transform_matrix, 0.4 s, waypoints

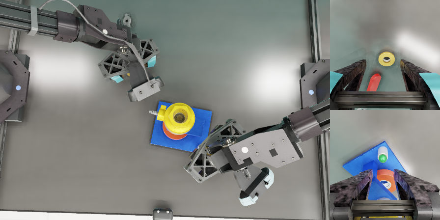R -156 -104 88, 10 10 -99, -74 67 0, 34. L 60 92 26, 0 -1 -100, -48 88 -1, 54. Camera -194 5 811, 18 -1 -98, 3 -100 1
right matrix: -0.665 -0.741 0.095 -0.156 -0.734 0.672 0.101 -0.104 -0.139 -0.003 -0.990 0.088; gripper: 0.034
left matrix: -0.875 -0.484 0.004 0.060 -0.484 0.875 -0.007 0.092 0.000 -0.008 -1.000 0.026; gripper: 0.054

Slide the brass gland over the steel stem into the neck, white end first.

right matrix: -0.665 -0.741 0.097 -0.156 -0.734 0.672 0.100 -0.105 -0.140 -0.005 -0.990 0.087; gripper: 0.033
left matrix: -0.878 -0.478 -0.007 0.058 -0.478 0.878 0.009 0.096 0.002 0.011 -1.000 0.018
